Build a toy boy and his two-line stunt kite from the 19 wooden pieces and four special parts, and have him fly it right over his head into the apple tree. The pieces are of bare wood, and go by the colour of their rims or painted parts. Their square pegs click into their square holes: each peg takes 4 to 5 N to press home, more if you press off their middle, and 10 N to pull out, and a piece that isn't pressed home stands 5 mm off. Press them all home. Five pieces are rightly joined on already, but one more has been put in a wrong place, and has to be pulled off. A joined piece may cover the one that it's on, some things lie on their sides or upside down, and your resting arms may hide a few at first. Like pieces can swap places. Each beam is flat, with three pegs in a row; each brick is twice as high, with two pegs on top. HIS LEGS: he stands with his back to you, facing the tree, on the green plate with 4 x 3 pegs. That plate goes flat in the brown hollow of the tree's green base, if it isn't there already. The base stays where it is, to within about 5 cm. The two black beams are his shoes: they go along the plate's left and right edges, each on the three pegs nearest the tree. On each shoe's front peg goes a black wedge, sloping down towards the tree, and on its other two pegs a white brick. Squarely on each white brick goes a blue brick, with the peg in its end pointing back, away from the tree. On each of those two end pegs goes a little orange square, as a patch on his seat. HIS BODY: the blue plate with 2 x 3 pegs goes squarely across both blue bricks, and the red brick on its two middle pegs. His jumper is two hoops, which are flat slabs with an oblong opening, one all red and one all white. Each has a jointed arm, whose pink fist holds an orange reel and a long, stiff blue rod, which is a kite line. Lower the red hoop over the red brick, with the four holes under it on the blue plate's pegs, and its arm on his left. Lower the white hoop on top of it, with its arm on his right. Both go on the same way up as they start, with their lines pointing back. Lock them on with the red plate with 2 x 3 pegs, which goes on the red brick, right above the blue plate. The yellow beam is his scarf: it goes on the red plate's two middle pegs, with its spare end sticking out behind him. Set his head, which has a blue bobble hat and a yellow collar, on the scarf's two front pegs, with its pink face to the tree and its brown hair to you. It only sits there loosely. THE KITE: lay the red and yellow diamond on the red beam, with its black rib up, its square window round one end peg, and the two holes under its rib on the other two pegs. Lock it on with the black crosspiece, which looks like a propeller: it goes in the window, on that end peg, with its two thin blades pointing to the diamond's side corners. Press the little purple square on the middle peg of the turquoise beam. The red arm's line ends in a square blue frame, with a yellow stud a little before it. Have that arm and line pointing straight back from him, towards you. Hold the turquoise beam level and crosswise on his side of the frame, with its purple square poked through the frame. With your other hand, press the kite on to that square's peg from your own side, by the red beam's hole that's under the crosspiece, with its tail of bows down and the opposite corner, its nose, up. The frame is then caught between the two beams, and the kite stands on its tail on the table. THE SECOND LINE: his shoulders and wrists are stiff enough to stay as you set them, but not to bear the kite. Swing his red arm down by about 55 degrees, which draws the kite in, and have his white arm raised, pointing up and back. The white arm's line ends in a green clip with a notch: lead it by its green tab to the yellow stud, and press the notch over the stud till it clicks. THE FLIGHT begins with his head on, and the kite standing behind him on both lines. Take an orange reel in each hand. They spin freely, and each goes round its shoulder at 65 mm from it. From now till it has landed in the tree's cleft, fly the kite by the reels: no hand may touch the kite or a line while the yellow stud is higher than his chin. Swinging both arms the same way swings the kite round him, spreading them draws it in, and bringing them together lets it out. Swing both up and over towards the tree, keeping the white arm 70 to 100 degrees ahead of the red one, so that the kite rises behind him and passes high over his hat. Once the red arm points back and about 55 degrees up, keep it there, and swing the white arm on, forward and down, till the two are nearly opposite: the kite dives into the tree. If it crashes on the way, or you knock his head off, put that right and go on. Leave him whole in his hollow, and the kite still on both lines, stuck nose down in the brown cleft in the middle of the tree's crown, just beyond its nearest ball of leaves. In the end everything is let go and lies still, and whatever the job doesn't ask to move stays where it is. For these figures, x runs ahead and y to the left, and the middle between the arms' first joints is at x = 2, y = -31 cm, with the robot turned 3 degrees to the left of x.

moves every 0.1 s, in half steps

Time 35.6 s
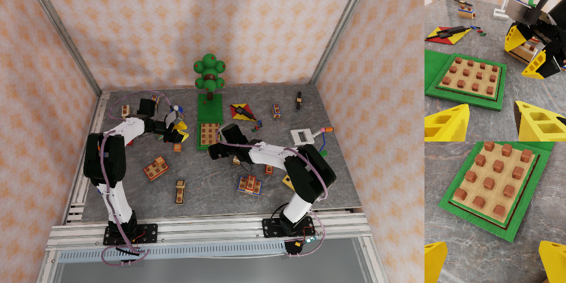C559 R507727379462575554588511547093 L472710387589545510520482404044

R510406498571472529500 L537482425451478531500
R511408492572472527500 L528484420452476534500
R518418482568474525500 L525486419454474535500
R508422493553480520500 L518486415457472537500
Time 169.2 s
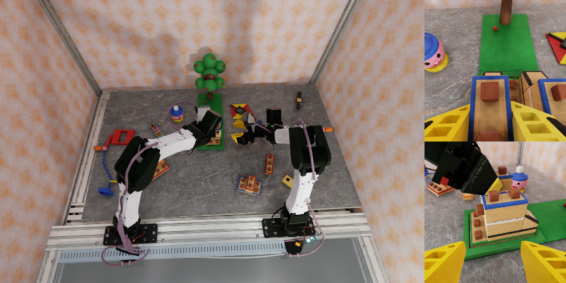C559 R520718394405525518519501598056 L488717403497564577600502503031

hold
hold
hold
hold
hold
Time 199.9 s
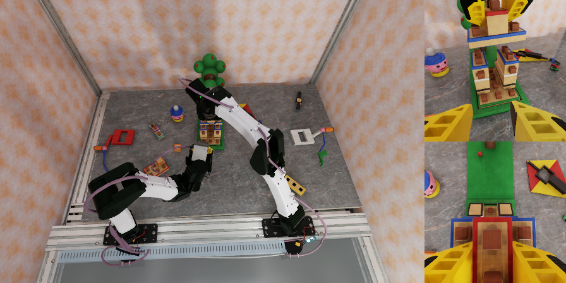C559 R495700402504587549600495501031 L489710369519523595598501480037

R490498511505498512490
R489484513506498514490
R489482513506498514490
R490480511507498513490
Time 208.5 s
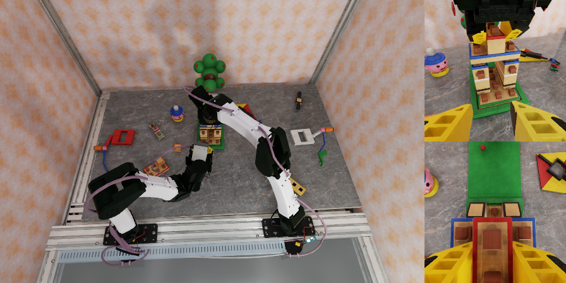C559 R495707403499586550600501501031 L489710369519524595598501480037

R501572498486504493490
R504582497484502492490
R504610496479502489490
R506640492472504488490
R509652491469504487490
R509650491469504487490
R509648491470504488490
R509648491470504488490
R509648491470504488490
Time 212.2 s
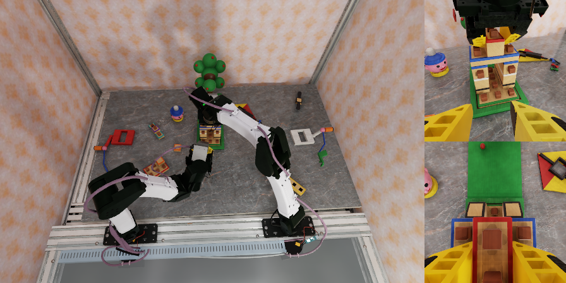C559 R495708403498586551600501501031 L489710369519524595598501480037

R508660497471502486490
R500500500500500500490
R500500500
R500506500
R500506500
R500506500498500499514
R500506500498500499512
R500506500498500499510
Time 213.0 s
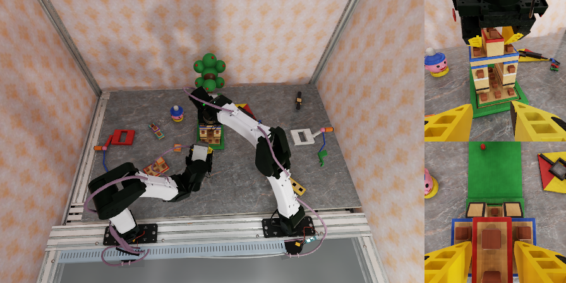C559 R495708403498586551600501501042 L489710369519524595598501480037

R500506500
R500506500
R500506500
R501476494502500501500
R500448487504500504500
R500426482506500505500
R503408472506500505500
R504392464506500505500
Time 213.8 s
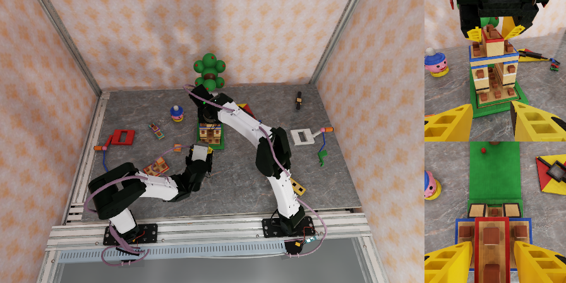C559 R495704403498585552600502501042 L489710369519524595598501480037

R526396461503500504500
R540408460498500499500
R565430463496500496500
R582446469494498495500
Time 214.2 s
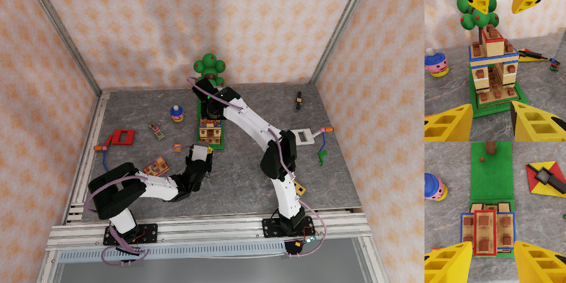C559 R499693400497585553600504500042 L489710369519524595598501480037

R590458476492498494500
R597470475490496493500
R590476471490494493500
R581480467490492493500
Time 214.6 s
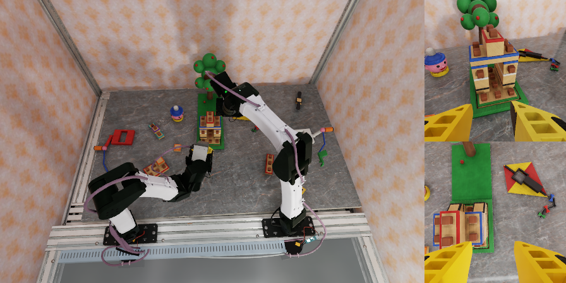C559 R513689400499586551600502498042 L489710369519524595598501480037

R582476465491490496500 L501496512496500509505
R584476461491490496500 L503492526492502516505
R580478460491490496500 L505488531491502522500
R578480456493490496500 L496494534488504528500
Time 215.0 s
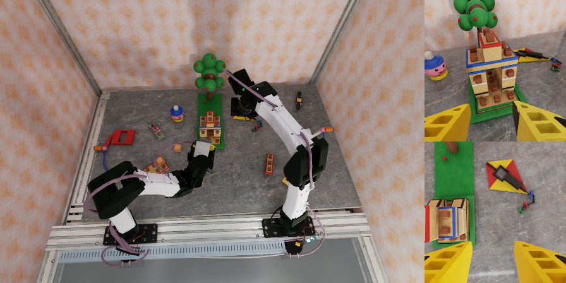C559 R528686397501588548600501498042 L491709372518527595598505480041

R576484451493490496500 L488506530485504535500
R572486449493490496500 L485512526483506534500
R572484449492490498500 L481510524482506536500
R571488444492490498500 L479510523480508535500
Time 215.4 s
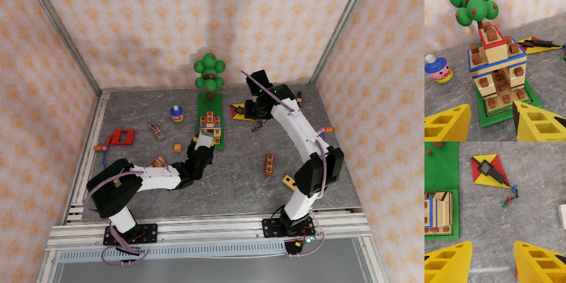C559 R539684392501588547600500498042 L489709377515535593596515478041

R567494442492490498500 L479508521480508535500
R566496435492488498500 L475504519479508534500
R563498431492488498500 L472504515477508533500
R558500433492488498500 L471502514478508531500
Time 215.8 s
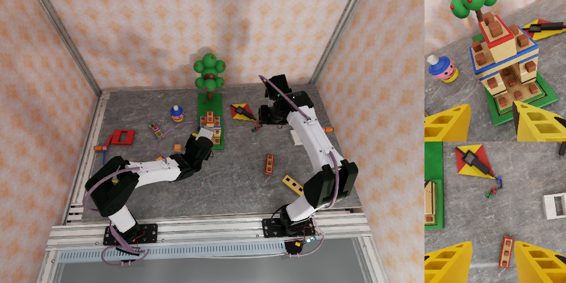C559 R552684385501589545600499498042 L487710381512545588593527474041

R555506429491488500500 L465500512478508531500
R553512426491488500500 L462500508476510530500
R547516427489488499500 L463498506477510529500
R542518425491488500500 L459494502475510528500
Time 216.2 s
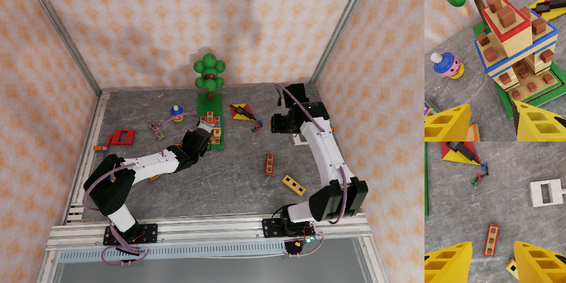C559 R564685375502590543600498499042 L482711384507557582587537467041

R539522421490488502500 L456492498472510529500
R537524422490488502500 L457490496473510527500
R519514445492488503500 L448492492470510530500
R499508466494488504500 L440498486464512531500
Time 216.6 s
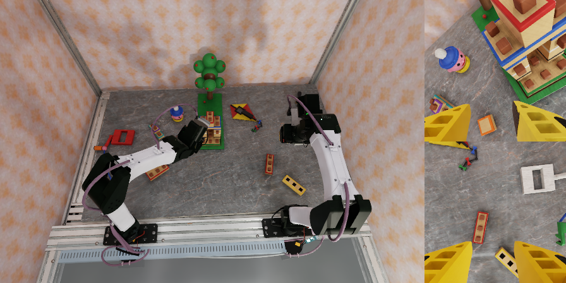C559 R571688367502591541600498500042 L476710385502567574581542459041

R489506481494488504500 L433510482457512532500
R489506481494490504500 L430518479453512532500
R491506482495492502500 L432530471451514531500
R493506483495494502500 L433544464446514531500
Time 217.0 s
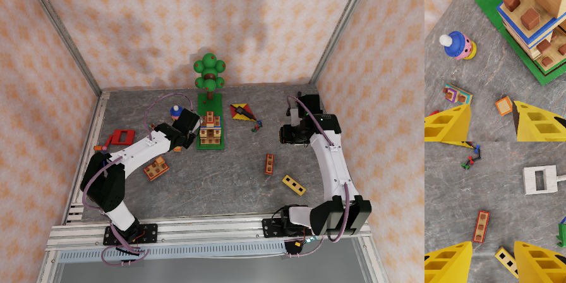C559 R570688367500591541600498502042 L467708385496579562575543450041

R493506483495496502500 L434552458443516530500
R493504483496496503500 L433550455440514526500
R493504483496496503500 L434540449440514522500
R493504483496496503500 L434532445439514519500
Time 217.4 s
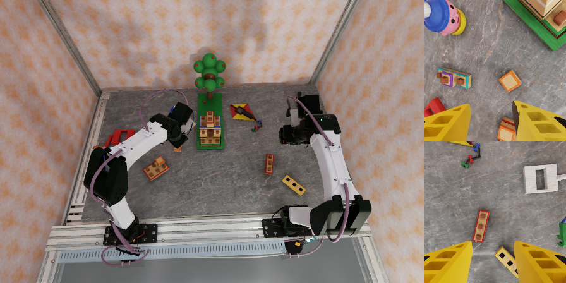C559 R570689367500591541600498503042 L459712383491589545569538439041

R492500485496496503500 L436528437438514516500
R492500485496496503500 L437524433435514514500
R494500486 L439520425435512510500
R494500486 L441514421434512507500
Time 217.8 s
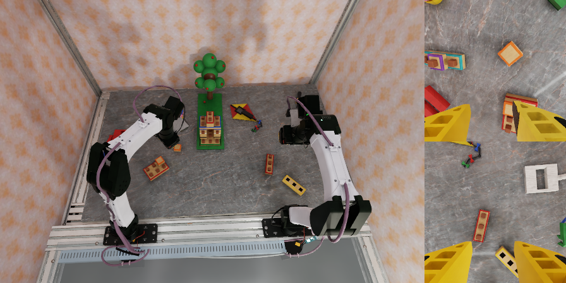C559 R570689366500591541600499503042 L449713378487597521565525428041

R494500486 L455512429448510505500
R494500486 L463512430449510504500
R494500486 L469514433452508503500
R496500487 L470514438454506502500
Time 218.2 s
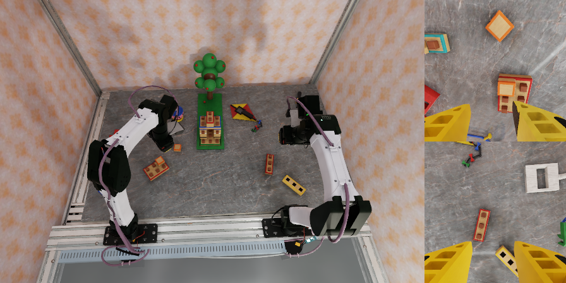C559 R570688366500592540600499503042 L444714373487599505563512423041

R495500488 L473520446463504502500
R496502491 L481524453470504503500
R496502491 L486526457474504503500
R496502491 L486532457474504503500
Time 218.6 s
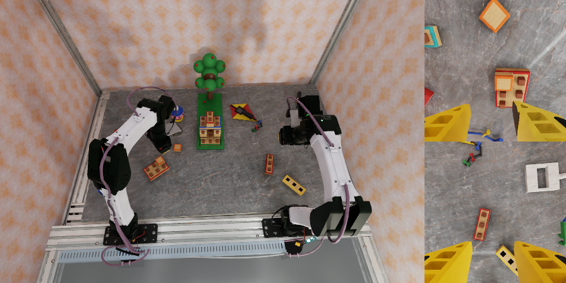C559 R570688366500592540600499503042 L443714372488599501562508422041

R497500492 L484538456474502503500
R496500491 L483542458474502503500
R496500491 L486536462476502504500
R497500492 L489530468480502504500
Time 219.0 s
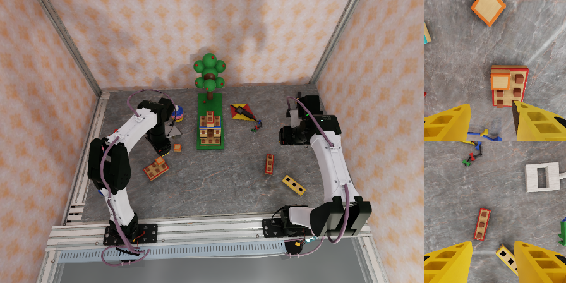C559 R570688366499592540600499503042 L442717370487599497562506421041

R497500492 L490526470483502503500
R497500492 L490524470483502503500
R497500492 L489522472483502503500
R497500492 L491520473483502503500
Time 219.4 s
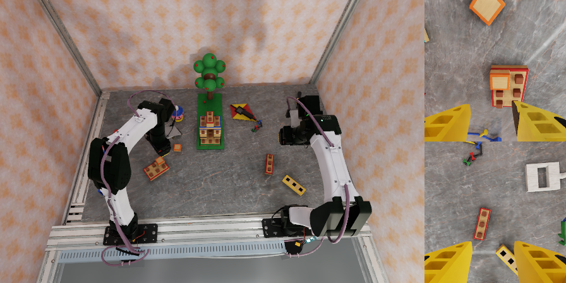C559 R570689365499592540600499504042 L442717369487599497561505421041

R496500494 L491520473483502503500
R497500496 L491520473483502503500
L491520473483502503500
L491520473483500503500
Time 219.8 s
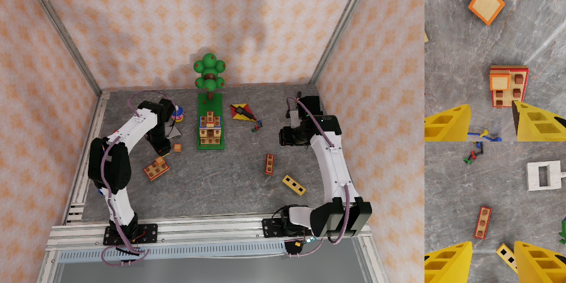C559 R570689365499592539600500504042 L442718369487599496561505421041

L491518473484500501500
L492512476487500503500
L491506478490500502500
L492506480490500502500
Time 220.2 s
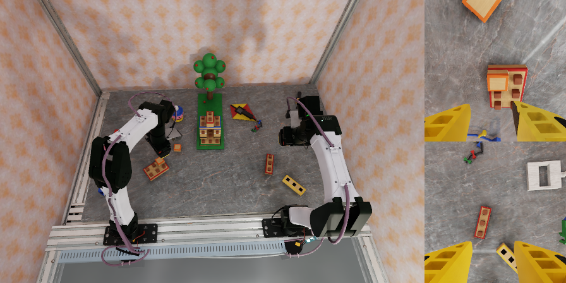C559 R570689365499592539600500504042 L441719368487599494561503421041

L492504480490500502500
L494504481490500502500
L494504481490500502500
L494504481490500502500
L494504481490500502500
L494504481490500502500
L493504483490500502500
L493504483493500501500
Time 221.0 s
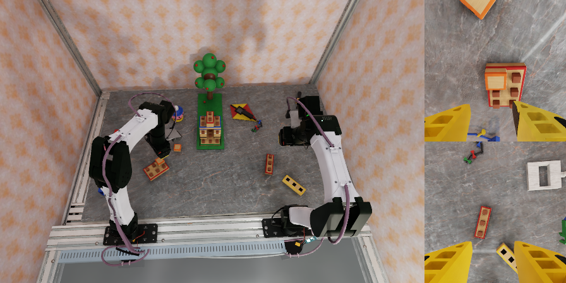C559 R570689365499592539600500504042 L441720368487599492561502421041

L496502487
L496500489
L498498495
L498496495
L498496495
L498498495
L498496495
L498496495
L498496495
L498496495
L498496495
L498496495
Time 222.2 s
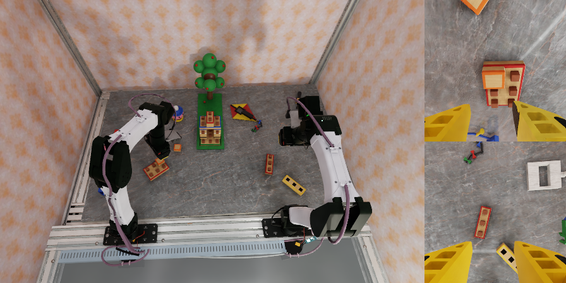C559 R570689365499592539600500504042 L441720366486599490561500421041

L497498496
L499498497
hold
R501498498
R501498498502500501500
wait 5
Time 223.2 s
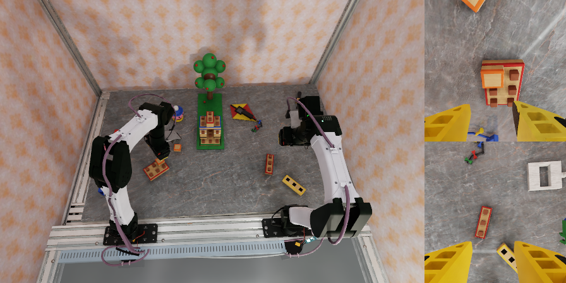C559 R569688364498592540600500504042 L441720366486598489561500421041

hold
hold
hold
L500496500
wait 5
L500510500
L499524502
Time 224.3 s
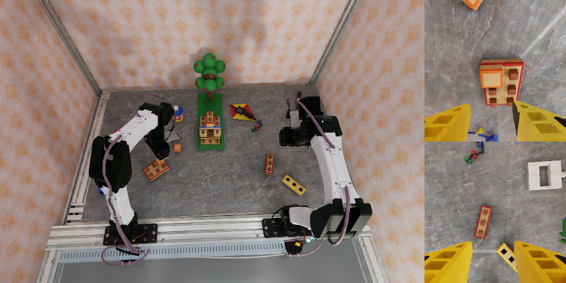C559 R569688364498592539600500504042 L440721365486598488561499421041

L498534504
L502534514506500501500
L505532522510500498500
L505524525510500498500
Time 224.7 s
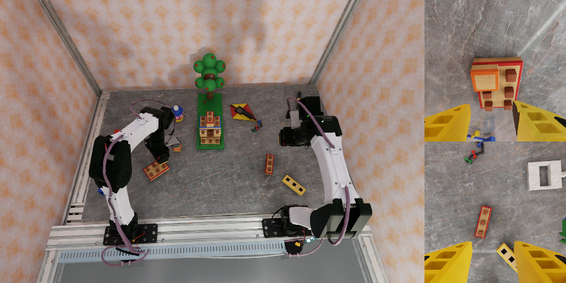C559 R569688364498592539600500504042 L439725363485598486561498421041

L505524525510500498500
L505524525509500500500
L504528524509500500500
L503530521506500501500
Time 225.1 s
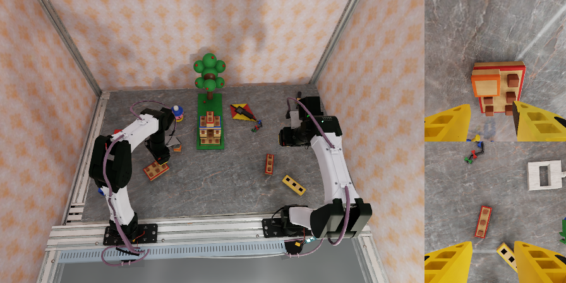C559 R569688364498592539600500504042 L440727363485598487561498421041

L503532521506500501500
L503528521506500501500
L503524521506500501500
L501522521
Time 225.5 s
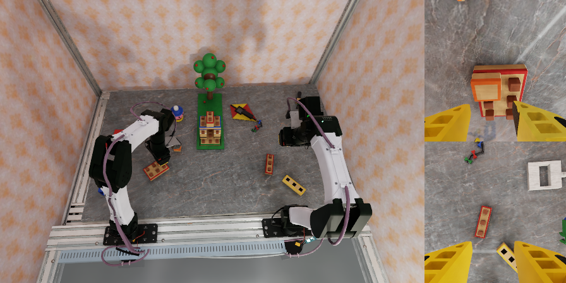C559 R569688364498592540600500504042 L440728363486598488561499421041

L501520521
L502520519
L502518519
L502518519
L502518519
L502518519
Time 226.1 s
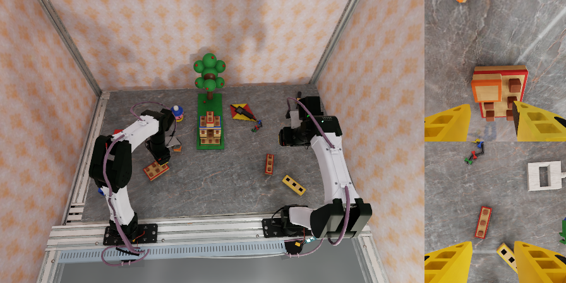C559 R569688364498592540600500504042 L440728364486598488561499421041

L502518519
L501518516
L499514511
L499508506
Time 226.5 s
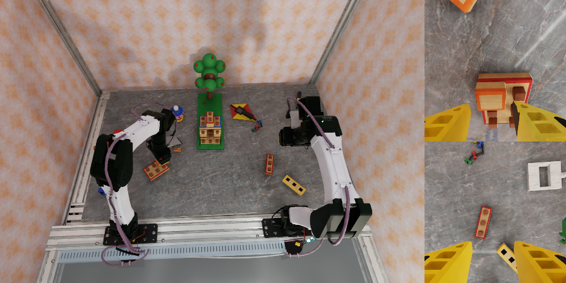C559 R569688364498592540600500504042 L440730365486598489561500421041

L498504504
L498504504
L498504504
L497504501
L497504501
L497504501
L497504501
L497504501
L497504501
hold
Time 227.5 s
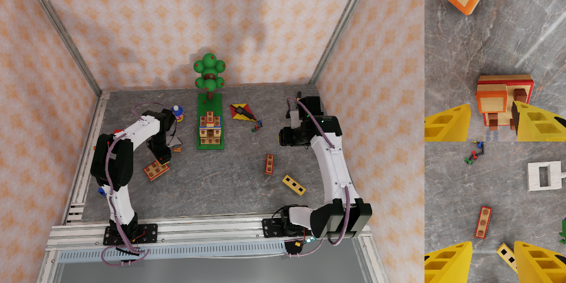C559 R569688364498592540600500504042 L440730366486599490561500421041

hold
hold
hold
L497502501
L495506502501500503500
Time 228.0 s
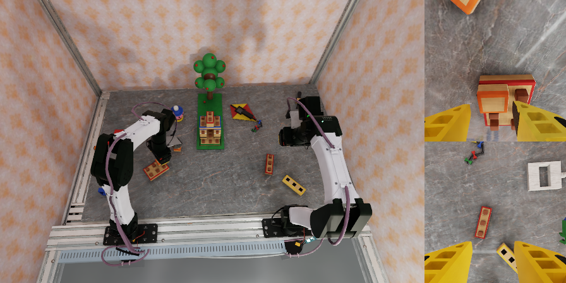C559 R569688364498592540600500504042 L440731366486598490561501421041

L496506500
L496506498
hold
hold
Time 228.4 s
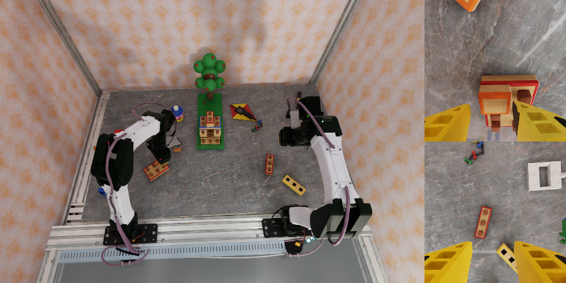C559 R569688364498592540600500504042 L440731366485598490561502421041

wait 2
L498506499
L498512499
L500510500
L498514499
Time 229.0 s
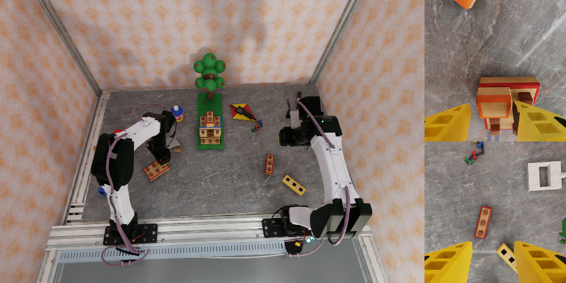C559 R569688364498592540600500504042 L439733366485598490561501421041

L499514502503500499500
L500512500
L499506502
hold
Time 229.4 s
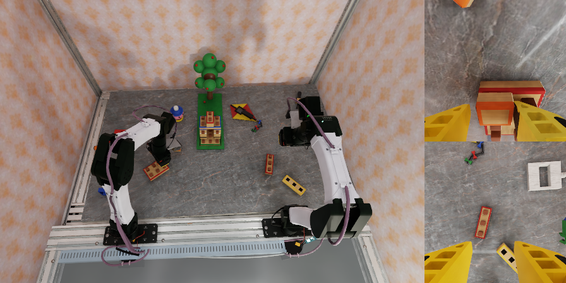C559 R569688364498592540600500504042 L439735365484598491561502421041

hold
hold
hold
L500498500501500498460
